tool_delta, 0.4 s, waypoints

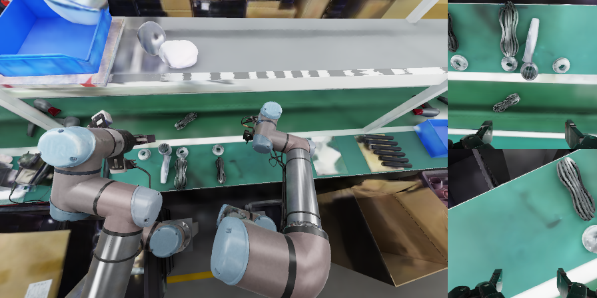R 210 791 378, 0 100 1, -94 0 34, 69. L -291 552 273, -3 87 50, -99 3 -10, 87. Camera 988, 5 92 40, 100 -6 0

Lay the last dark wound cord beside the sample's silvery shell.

R480441449501500516501
